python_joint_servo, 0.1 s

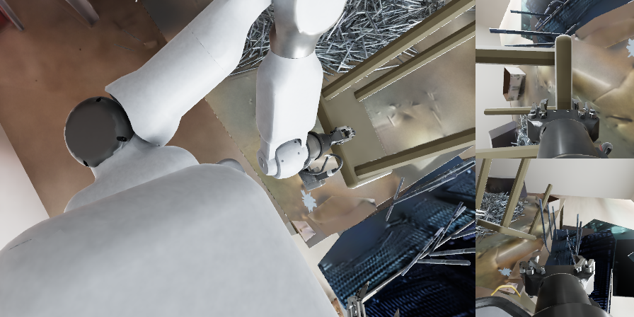R joints -123 66 69 136 30 -26 -26, 301 -316 755, 78 24 -58, 29 -96 -1, 88. L joints 134 84 -61 -122 -93 33 -59, 457 53 696, 72 -7 -69, -68 13 -72, 55. Camera 96 -2 1627, 9 15 -98, 87 -50 0
right.servo_j([-2.150, 1.152, 1.197, 2.367, 0.516, -0.462, -0.456])
right.gripper.move(0.088)
left.servo_j([2.339, 1.461, -1.065, -2.125, -1.615, 0.581, -1.028])
left.gripper.move(0.055)

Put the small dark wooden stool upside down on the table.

left.servo_j([2.434, 1.467, -1.017, -2.160, -1.602, 0.552, -1.095])
left.gripper.move(0.088)
